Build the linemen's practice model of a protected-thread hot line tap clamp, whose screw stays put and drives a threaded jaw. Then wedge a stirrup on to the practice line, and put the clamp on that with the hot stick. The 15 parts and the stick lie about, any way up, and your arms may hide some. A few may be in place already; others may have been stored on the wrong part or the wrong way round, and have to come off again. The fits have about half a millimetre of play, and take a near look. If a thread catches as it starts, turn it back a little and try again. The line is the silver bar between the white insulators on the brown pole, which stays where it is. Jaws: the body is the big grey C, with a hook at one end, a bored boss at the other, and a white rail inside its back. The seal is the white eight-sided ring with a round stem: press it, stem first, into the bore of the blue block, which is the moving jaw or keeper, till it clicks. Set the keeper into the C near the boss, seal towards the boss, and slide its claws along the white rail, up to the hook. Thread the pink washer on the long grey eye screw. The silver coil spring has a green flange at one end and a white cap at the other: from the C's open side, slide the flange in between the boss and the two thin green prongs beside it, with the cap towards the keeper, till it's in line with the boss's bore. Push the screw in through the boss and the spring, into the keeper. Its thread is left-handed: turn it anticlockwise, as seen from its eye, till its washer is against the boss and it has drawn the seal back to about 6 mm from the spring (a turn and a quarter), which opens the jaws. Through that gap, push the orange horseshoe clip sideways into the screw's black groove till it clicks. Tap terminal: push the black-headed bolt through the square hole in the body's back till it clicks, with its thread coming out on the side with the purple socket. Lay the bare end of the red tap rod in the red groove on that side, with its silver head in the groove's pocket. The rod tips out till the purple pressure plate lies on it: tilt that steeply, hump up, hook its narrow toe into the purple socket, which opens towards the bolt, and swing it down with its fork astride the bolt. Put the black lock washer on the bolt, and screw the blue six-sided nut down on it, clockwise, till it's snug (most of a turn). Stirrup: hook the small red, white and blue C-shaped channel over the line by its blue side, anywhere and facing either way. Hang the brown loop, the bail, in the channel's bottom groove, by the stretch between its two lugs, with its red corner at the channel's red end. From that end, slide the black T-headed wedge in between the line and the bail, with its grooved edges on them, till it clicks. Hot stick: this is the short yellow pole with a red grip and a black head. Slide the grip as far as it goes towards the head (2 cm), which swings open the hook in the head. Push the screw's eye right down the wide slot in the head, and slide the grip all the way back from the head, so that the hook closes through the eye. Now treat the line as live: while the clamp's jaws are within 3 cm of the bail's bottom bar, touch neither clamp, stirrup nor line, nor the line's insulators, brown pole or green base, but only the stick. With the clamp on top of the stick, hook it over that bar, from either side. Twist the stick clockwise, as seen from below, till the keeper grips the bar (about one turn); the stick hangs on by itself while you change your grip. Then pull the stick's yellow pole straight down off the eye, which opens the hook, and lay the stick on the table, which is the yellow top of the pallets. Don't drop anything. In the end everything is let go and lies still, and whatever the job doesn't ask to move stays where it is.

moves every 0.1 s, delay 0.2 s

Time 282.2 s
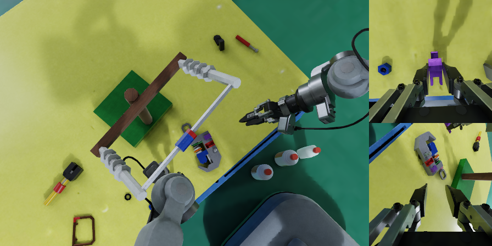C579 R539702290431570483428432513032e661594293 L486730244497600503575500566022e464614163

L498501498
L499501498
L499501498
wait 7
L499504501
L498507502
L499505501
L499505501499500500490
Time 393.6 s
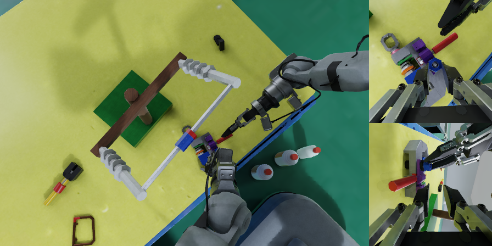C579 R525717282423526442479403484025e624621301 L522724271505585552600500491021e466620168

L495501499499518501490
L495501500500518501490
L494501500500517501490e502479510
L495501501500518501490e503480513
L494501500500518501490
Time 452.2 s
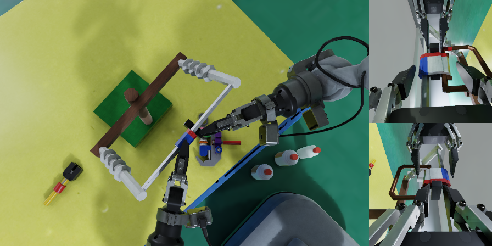C579 R501632271407492464509400498025e632569292 L494631266519496598496600505066e488656106

L514499472493495497506
L521498468492495498500
L513510470491494497500
L505521472490494497500
L501519480492495497500
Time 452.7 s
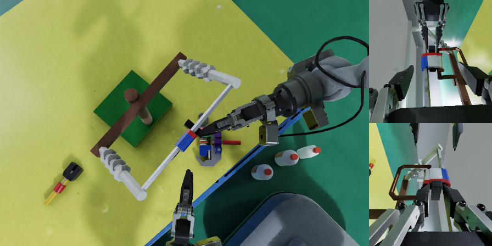C579 R501632271407492464509400498025e632569292 L497632253511505599500600495071e490640089

L491519490493495497500
L480522496492495497500
L473525497492494497500
L472524498492493497500
L474526498491494497500
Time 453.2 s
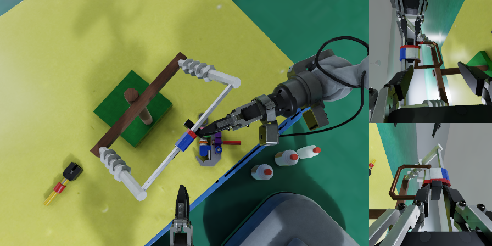C579 R501632271407492464509400498025e632569292 L492643246502520598507598480071e493631081

L474525499491494497500
L483514500495496498500
L484514500496497498500
L478521499493495497500
L472525498491493497500
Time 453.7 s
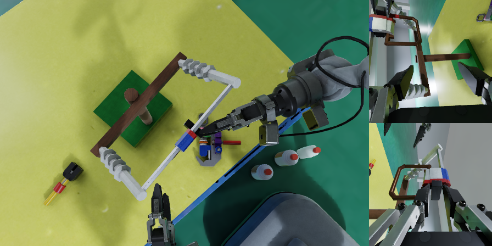C579 R501632271407492464509400498025e632569292 L481655245494533594515594468071e490627083

L484512500496496499500
L484513501496496498500
L477520500493495497500
L472523500492494497500
L482512500496496498500
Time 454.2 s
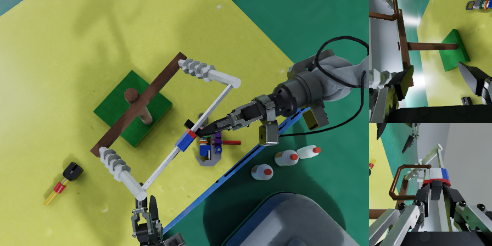C579 R501632271407492464509400498025e632569292 L470665244487545588523588458071e488631087

L483513500496496498500
L478520499493495497500
L473524500492494497500
L482512501496496499500
L483513501496496498500
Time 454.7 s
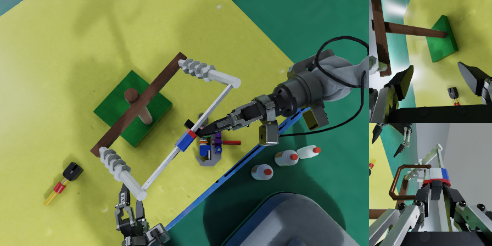C579 R501632271407492464509400498025e632569292 L459676243482556581531581450071e486639093

L477520499493494497500
L472524499492493497500
L483513501496496498500
L483514501495496498500
L477521499493495497500
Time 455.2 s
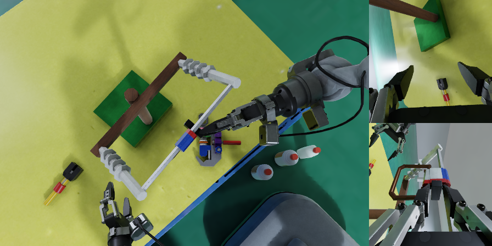C579 R501632271407492464509400498025e632569292 L449685243478566572539574445071e484645101

L473524499492494497500
L482514499495496498500
L483513501496496498500
L477520499493494497500
L473525499492493496500
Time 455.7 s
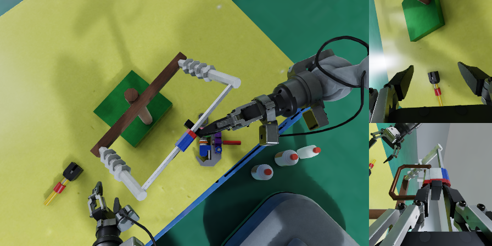C579 R501632271407492464509400498025e632569292 L440695242476574563547565440071e481649109

L482513500496496498500
L482514499495496498500
L477521499492495497500
L472525500492494497500
L482514500495496499500
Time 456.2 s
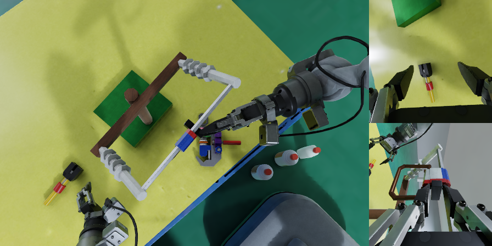C579 R501632271407492464509400498025e632569292 L429705242475582551555555438071e479652118

L482513501495496498500
L476518503493494497500
L470522503492493497500
L481513501495496498500
L481508507495496498500
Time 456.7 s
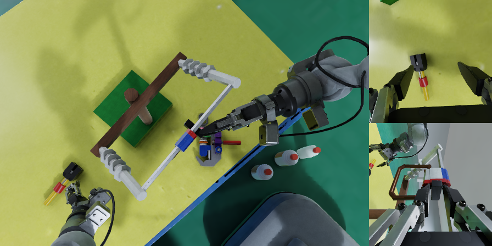C579 R501632271407492464509400498025e632569292 L418715242475589538563545437071e476653132

L475508515493494497500
L475507519493494497500
L481504511495496498500e494484534
L485505507496497498500e495486526
L486507507496497499500
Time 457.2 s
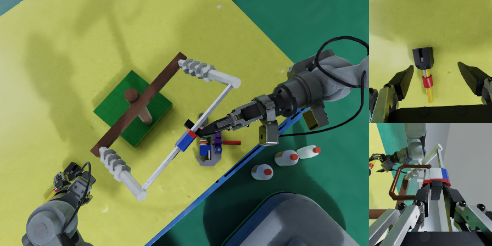C579 R501632271407492464509400498025e632569292 L408720248477594526571535438071e474651152

L490507509497498499500
L491506506
L491504504498498500500
L493503503
L495502505499499500500
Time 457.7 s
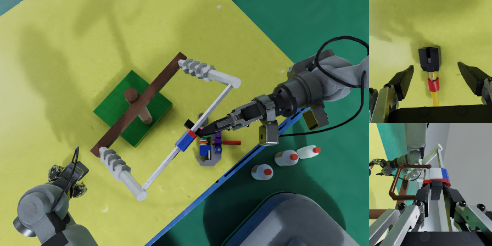C579 R501632271407492464509400498025e632569292 L403723252478595520573530439071e473646164

L494503504499499500500
L494503504499499500500
L495502503
L496500501e499493506
L498499500e498494503
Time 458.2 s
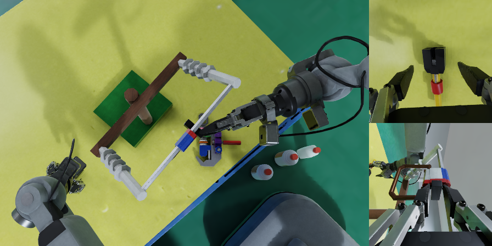C579 R501632271407492464509400498025e632569292 L401725254478596518575528440071e474644171

L497499499
L498499499
hold
hold
hold
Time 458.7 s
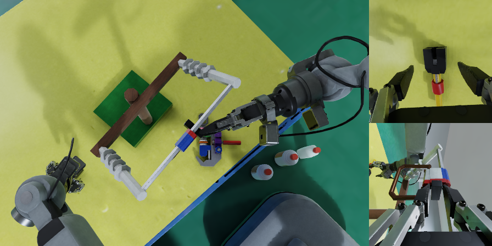C579 R501632271407492464509400498025e632569292 L401725254478596518575528440071e474643172

hold
L501503500500500500488
L502507501500500500488
L501511501499500500492
L500513501
L499508500
L497505500
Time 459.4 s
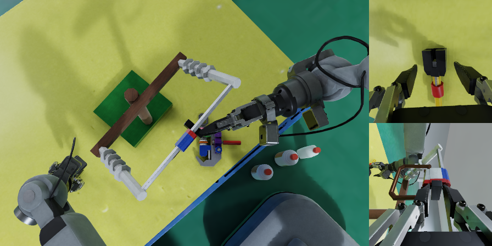C579 R501632271407492464509400498025e632569292 L401728255478596517575528440060e474643173

L497505501
L498507501
L498507501
L498507501
L498506501
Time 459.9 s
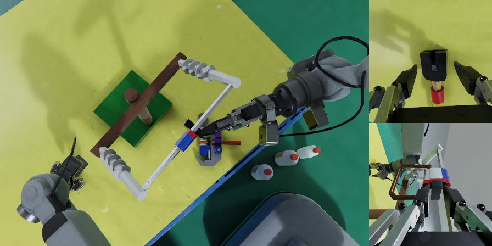C579 R501632271407492464509400498025e632569292 L400731255478596517575528440060e476643176

L499503500
hold
hold
hold
L499500501500500500460
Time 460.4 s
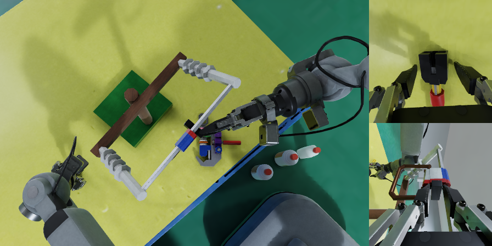C579 R501632271407492464509400498025e632569292 L400733255478596517575528440060e476643178

L499500500500500500460
L500499500500500500460
L500500500500500500460
L500500500500500500460
L500500500500500500460
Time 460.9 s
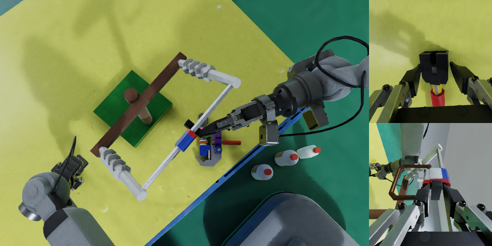C579 R501632271407492464509400498025e632569292 L400733256478596517575528440047e476643178

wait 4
L501486498
L502472497500501500490
L510476489500507500490
L521486482499513500490
L521496481498512500490
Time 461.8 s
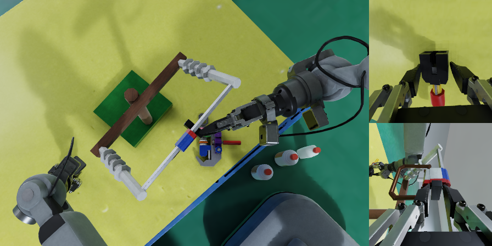C579 R501632271407492464509400498025e632569292 L401727253478596516574527438047e474643172

L525498485498512500490
L532499486498513499490
L528501485498511499490
L529501489498512500490e495495475
L534500490497513500490e495492475
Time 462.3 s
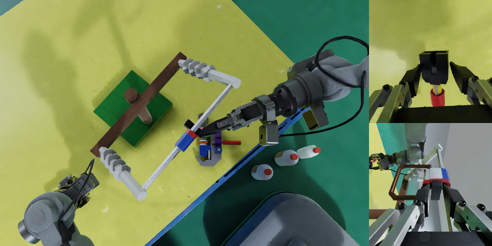C579 R501632271407492464509400498025e632569292 L412724244482597517560524423047e471646154

L529499491497512500490
L531499494498512500490
L534500492497513500490
L532501493497512499490
L531500494498512499490e496489487
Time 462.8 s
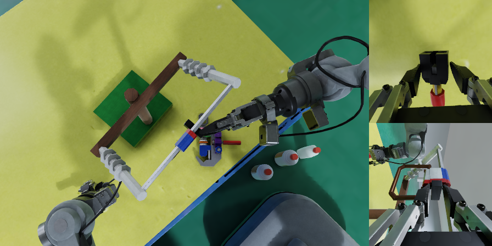C579 R501632271407492464509400498025e632569292 L427724239486598516542520412047e470644144

L534500492498512500490e495486486
L529498493498511501490
L532498496498512500490
L534498494497513499490
L531500494497511499490e496489495
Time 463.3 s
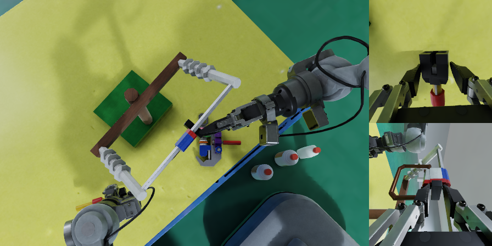C579 R501632271407492464509400498025e632569292 L443724235490598514523517404047e468640137

L531500493498511500490e496486494
L532498492498513501490
L530498494498512500490
L530499494498512499490
L532499493497513500490e496489500
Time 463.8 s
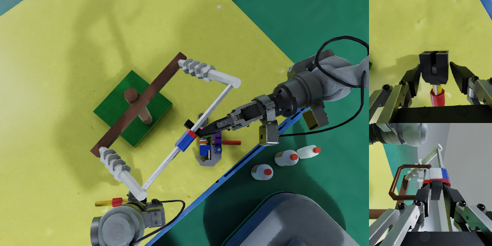C579 R501632271407492464509400498025e632569292 L459723232493599512503512401047e467636135

L530499494497511500490e495486502
L530498494498511500490
L533498493498513500490
L530499493498512499490
L531499495498511499490e496489508
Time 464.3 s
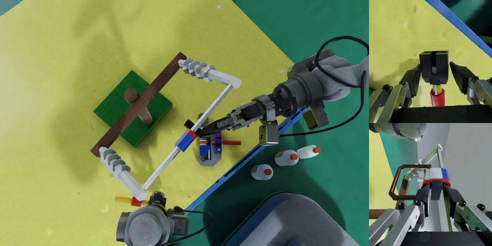C579 R501632271407492464509400498025e632569292 L475723229496600508482508402047e466633135

L534498496497512500490e495487513
L530498497498512500490
L513499510498513500490
L498499520497513500490
L493499522498509500490e496484529
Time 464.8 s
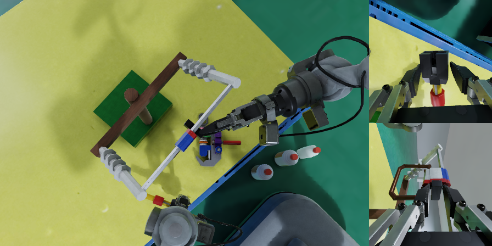C579 R501632271407492464509400498025e632569292 L490723227498600505461504408047e465630139

L491505513499505500490e496481520
L489508507499504501490
L492509505499503501490
L494507505
L495507504499502500490e499490510
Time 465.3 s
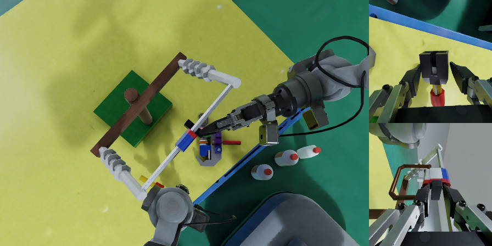C579 R501632271407492464509400498025e632569292 L487725234499600503449502414047e464626150

L496507503e499488511
L494505503499502501490
L495505503
L497504504500501500490
L498502502e499494505
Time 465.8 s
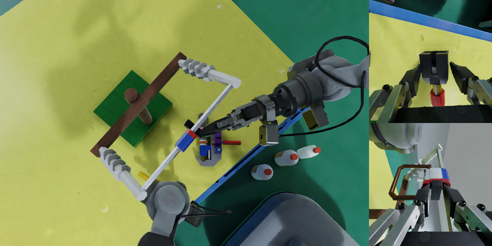C579 R501632271407492464509400498025e632569292 L485728236498600501446500416047e464623154

Le499493503
hold
hold
hold
hold
